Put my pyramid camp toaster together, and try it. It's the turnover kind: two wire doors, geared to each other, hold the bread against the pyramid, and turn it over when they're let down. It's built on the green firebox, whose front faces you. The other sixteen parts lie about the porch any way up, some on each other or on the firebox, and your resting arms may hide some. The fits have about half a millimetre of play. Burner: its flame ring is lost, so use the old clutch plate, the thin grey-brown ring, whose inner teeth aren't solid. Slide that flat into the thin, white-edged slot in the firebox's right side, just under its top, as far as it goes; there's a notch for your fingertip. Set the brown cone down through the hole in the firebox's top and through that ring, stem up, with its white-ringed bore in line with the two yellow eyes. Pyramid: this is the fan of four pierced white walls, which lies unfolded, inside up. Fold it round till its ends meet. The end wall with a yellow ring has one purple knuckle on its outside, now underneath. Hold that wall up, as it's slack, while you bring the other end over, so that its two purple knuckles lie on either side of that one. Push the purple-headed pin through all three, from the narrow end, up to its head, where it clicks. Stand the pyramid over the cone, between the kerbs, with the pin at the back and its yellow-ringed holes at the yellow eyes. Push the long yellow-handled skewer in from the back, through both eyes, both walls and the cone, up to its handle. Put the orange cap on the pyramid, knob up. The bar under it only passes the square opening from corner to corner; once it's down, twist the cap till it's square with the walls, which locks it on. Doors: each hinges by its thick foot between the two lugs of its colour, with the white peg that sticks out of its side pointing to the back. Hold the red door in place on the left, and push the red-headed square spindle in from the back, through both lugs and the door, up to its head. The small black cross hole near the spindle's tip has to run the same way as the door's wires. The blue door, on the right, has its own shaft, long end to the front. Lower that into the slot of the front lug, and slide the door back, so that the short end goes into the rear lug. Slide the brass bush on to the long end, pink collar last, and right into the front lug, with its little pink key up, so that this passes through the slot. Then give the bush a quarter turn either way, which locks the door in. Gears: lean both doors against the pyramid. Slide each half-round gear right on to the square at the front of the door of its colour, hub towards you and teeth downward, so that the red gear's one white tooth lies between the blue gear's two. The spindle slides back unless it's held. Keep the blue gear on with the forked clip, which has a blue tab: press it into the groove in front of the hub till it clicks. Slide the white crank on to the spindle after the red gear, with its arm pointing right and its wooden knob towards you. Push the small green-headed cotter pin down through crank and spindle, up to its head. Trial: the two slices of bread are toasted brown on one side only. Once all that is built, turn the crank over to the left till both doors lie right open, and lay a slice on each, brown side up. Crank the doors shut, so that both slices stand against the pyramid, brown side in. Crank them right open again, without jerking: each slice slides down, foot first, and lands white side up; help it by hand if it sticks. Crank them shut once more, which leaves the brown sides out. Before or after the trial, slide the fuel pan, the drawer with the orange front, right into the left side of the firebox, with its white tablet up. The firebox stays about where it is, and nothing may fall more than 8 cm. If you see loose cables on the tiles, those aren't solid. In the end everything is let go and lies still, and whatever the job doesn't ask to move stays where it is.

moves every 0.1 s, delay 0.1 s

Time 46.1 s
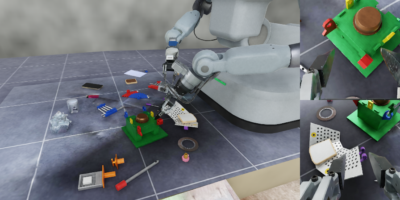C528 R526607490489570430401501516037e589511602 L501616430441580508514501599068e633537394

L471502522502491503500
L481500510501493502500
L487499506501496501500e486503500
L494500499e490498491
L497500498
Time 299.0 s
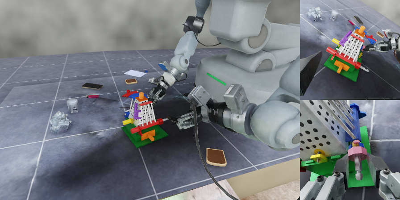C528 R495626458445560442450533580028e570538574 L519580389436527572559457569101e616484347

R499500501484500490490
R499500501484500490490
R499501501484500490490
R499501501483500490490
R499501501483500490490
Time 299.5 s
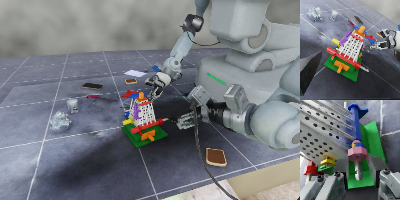C528 R495625458456549425459564565028e570536576 L519580389436527572559457569101e616484347

R499501501484501490490
R499501501484501490490
R499501500484500490490e490504491
R499502500484500490490e489505489
R499502500484500491490
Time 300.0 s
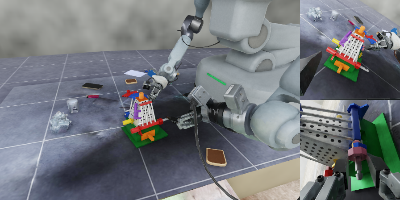C528 R495625458463532413474586543028e568539571 L519580389436527572559457569101e616484347

R499502501483500490490
R499502501483500489490
R499502501484500489490
R499502501484500490490
R499502501484501490490
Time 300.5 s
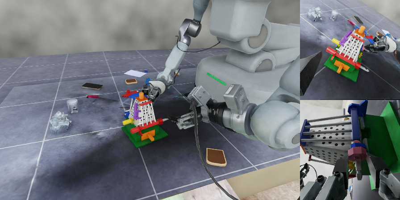C528 R495624458467511406491599515028e563543561 L519580389436527572559457569101e616484347

R499502500484501489490
R499502500490500493490
R499502501497500498490
hold
hold
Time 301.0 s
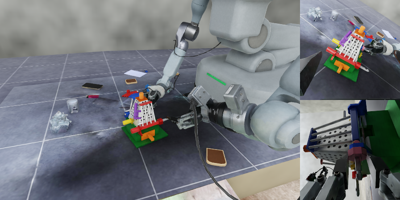C528 R495624458467500406500600500028e558545550 L519580389436527572559457569101e616484347

hold
R499501500500500500514
R499501500500500500506
hold
hold
hold
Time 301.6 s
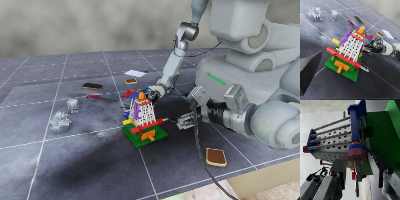C528 R495625458467500406500600500034e559545552 L519580389436527572559457569101e616484347

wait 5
R503500506
R505500513
R507499525504504500500
R506498533507507500500
R503493530511512500500
R496490522515516501500
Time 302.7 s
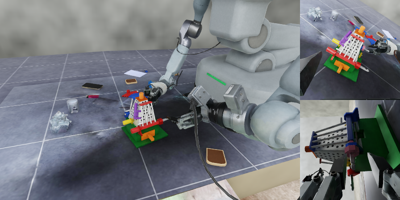C528 R495627471457512411501599513034e569541564 L519580389436527572559457569101e616484347

R496484519517518501505
R494483521518519500505
R494483522519519500500
R493485522520519500500
R493488523520519499500
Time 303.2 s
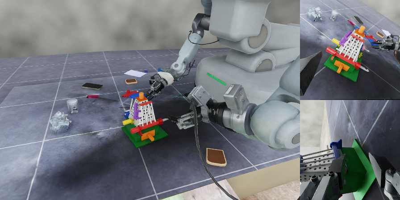C528 R492624485431541441511587547038e588534578 L519580389436527572559457569101e616484347

R492490524520519498500e511497501
R493492523521518497500e505503494
R494493521521517497500
R492495521521517496500
R492498523521517495500
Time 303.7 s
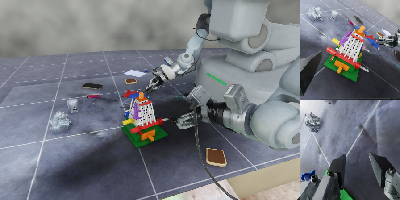C528 R488624500421560488535560571038e592536573 L519580389436527572559457569101e616484347

R491501523521517495500e498521459
R492505524521518494500e495523452
R494513528522518492500
R492515529522517492500
R493518526520516492500
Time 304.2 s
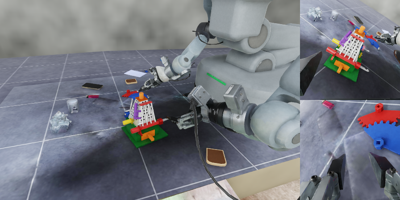C528 R484627513432563537563526573038e587545553 L519580389436527572559457569101e616484347

R494521524518515492500
R496520521515512493500
R498517518512509494500
R499512513508506496500
R499508509505505498500
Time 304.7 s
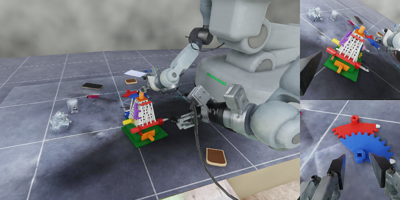C528 R482635522447558562577502564038e575549536 L519580389436527572559457569101e616484347

R500504505503503499500
R501501502
R501500502
hold
hold
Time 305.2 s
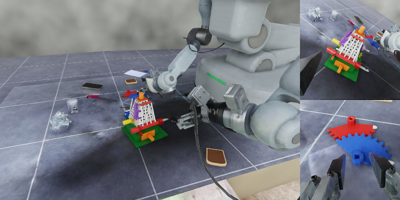C528 R482636523449556565578500562038e572549532 L519580389436527572559457569101e616484347

R501508502
R500515503499500500500
R500517504
R500513505
R501508502
R499505503
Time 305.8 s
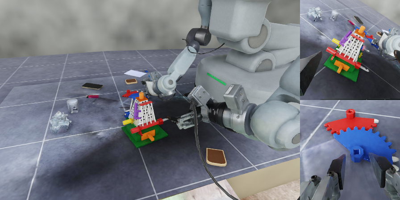C528 R482642524449557564578501562038e571549531 L519580389436527572559457569101e616484347

R497504504
R496504506
R497503505
R497503506
R497504505e492499504
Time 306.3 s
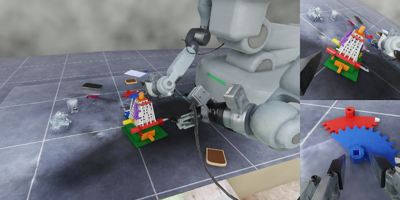C528 R480644525449557564578501562038e570549531 L519580389436527572559457569101e616484347

R497503505e492499504
R497500503500500500462
R500500501500501499462
R500500501500500500474
R500500500500500500479
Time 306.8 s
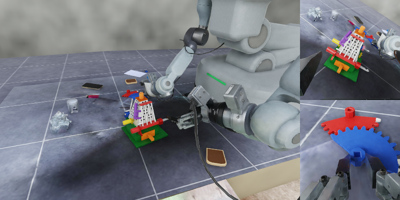C528 R479645527449557564579500562022e568549533 L519580389436527572559457569101e616484347

R501500500500500500479
R501500501500500500479
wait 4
R501494500
R500487500
R498479498500492500490
R496474496500485500490
R498480496501479501490
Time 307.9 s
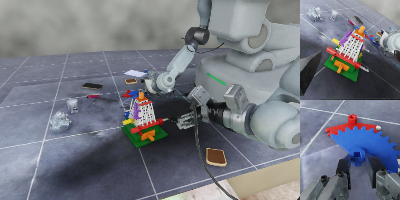C528 R479638527444557560572499569022e572548541 L519580389436527572559457569101e616484347

R496484492500476502490
R499489494501476500490
R498489495501476500490
R498489494501476501490
R499490495501476501490e495478549
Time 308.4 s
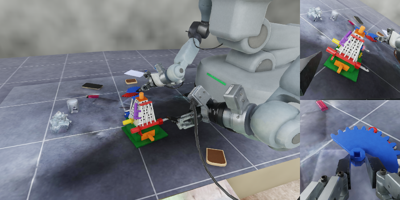C528 R477632525423555531536498593022e577541565 L519580389436527572559457569101e616484347

R500490494502475500490e490475548
R499489494502474500490
R501490492502473501490
R501490494503473501490
R503491494504473501490
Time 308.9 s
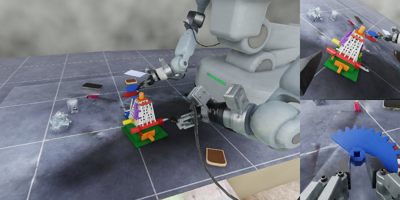C528 R477627522416554495490494599022e572528587 L519580389436527572559457569101e616484347

R503490494504473501490
R505491493505472501490
R505491493505472502490
R505491492506472502490
R505492493506472502490e473471515
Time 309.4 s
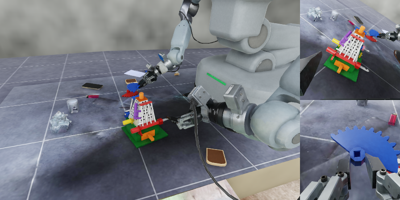C528 R481623517427553458443486581022e562513600 L519580389436527572559457569101e616484347

R505493494507472503490e473473512
R505493494508471503490
R506494493509471503490
R504493495509472504490
R506494495510473504490
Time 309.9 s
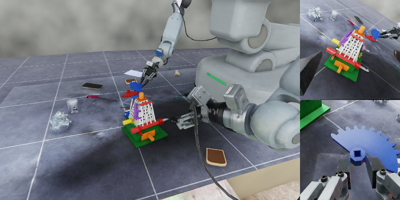C528 R486619513454559433411473538022e551501605 L519580389436527572559457569101e616484347

R506495495510474504490
R506496494511474505490
R506496493512474506490
R506496493513475506490e482489498
R507495490512474506490e481491496
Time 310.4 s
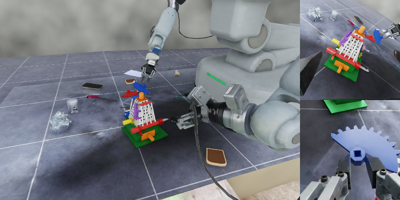C528 R491619511481571432408463486022e544496605 L519580389436527572559457569101e616484347

R508496490513474507490
R507497490513475507490
R508496487514476508490
R506497486514476509490
R508497483513476510490
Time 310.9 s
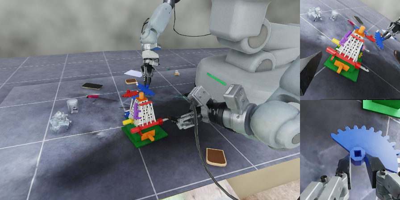C528 R496619509499586449432462438022e537495602 L519580389436527572559457569101e616484347

R507499483514477511490
R509499482514477512490
R509498479513477512490
R508500479514478513490e479511480
R507501477513479514490e478513476
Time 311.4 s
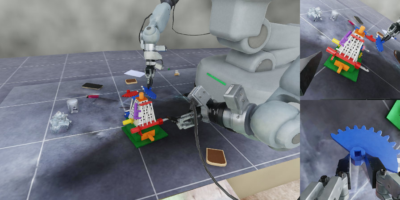C528 R499620503494596474472473408022e530500594 L519580389436527572559457569101e616484347

R508501474513479515490
R508503474513480516490
R509503471511480516490
R509504472511481516490
R507505472510482516490
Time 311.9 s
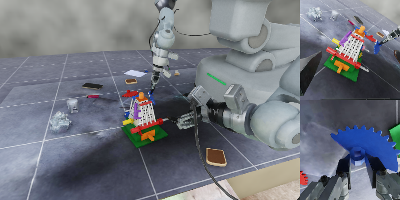C528 R501622491471595490512494401022e522510579 L519580389436527572559457569101e616484347

R507506470509483516490
R505508472508484516490e489519460
R506508471506485516490e490517459
R504508472506485517490
R504508473507486516490
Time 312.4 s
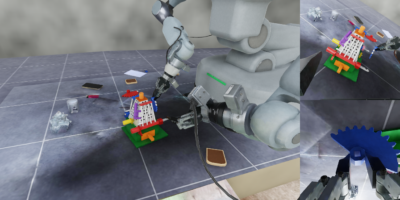C528 R504624475446583489539514409022e518520561 L519580389436527572559457569101e616484347

R504508478506488513490
R503507482505490510490
R501505490503494507490
R500503493502496505490
R499502499501498503490
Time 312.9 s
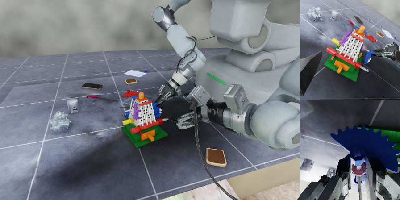C528 R505626467434574485549527417022e519526549 L519580389436527572559457569101e616484347

hold
hold
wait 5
R500499498500501499490
R499498498499502498490
R496497496
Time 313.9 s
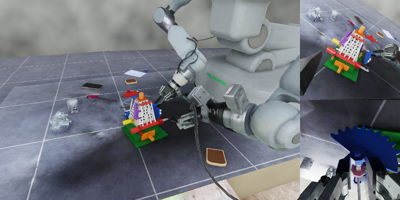C528 R505627467434574486549527417022e519526548 L519580389436527572559457569101e616484347

R494498495
R492499494
R493499495
R493498495e503502502
R500500500
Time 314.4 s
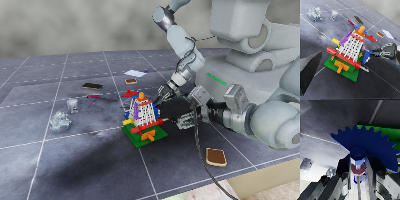C528 R504627465435575486549526417022e519526548 L519580389436527572559457569101e616484347

R500500500
R502501501
hold
hold
R500500501501499499490
hold
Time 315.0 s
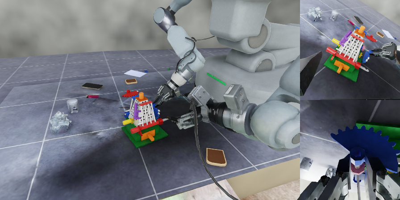C528 R504626465435575485549526417022e520527548 L519580389436527572559457569101e616484347

R501499502
R503499503
R503500502
R502500500
hold
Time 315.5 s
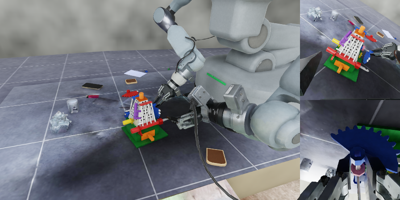C528 R504627466436575485550527417022e520527549 L519580389436527572559457569101e616484347

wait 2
R500499500
R500498499500500501490
R497498498
R495500496
R493500496
R491498496e502501502
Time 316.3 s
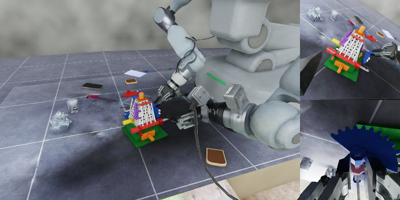C528 R503626465435575485550527417022e520527548 L519580389436527572559457569101e616484347

R492498496e503502503
R493500497
R492500496
R491500496
R490499495
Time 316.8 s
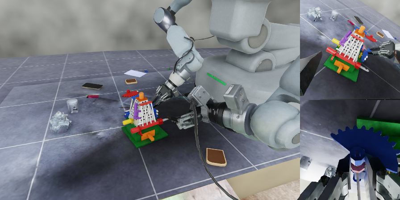C528 R500626463435575485550527417022e520527548 L519580389436527572559457569101e616484347

R491499495
R491499495
R491499495
R492499496
R495499498e503502502
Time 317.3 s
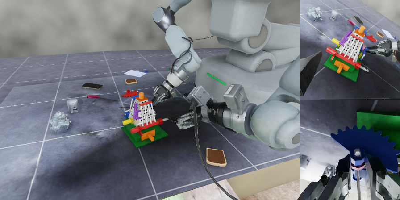C528 R497626461435575485550527417022e520527547 L519580389436527572559457569101e616484347

R497500499e504502503
R498500500
R498500500
R497499500
R497499500
R498500500
R498500499
R498499499
R498499500
R498499499
R498499499
R498499500
R498499500
R498499499
R498499499
R498499500
R498499500
R498499499
R498499499
R498499500
R498499500
R498499499
R498499499
R498500500
R498500500499500501514
R498499499499500501508
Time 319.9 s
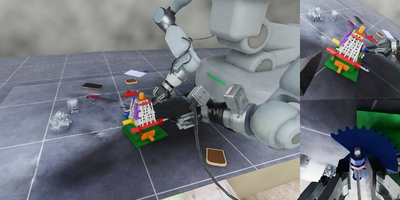C528 R497626461435574485549527417022e521527548 L519580389436527572559457569101e616484347

R498500500500500500506
R498500500
R498499499
R498499499
R498500500
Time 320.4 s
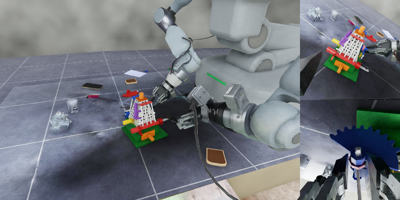C528 R497626461435574485549527417029e521527548 L519580389436527572559457569101e616484347

R498500500
R498499499
R498499499
R498499499
R498500500
R498500500
R498499499
R498499499
R498499499
R498499499
R498499499
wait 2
R503495501
R508490502
R514484506
R519483509501499499500
R514490532506496497500
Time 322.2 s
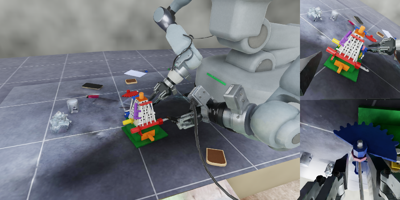C528 R500620463434574485549527417029e520525553 L519580389436527572559457569101e616484347

R507496552510494496500
R501499565512493496521
R504498561511493495521
R504498562510493495515
R504498562510492494500
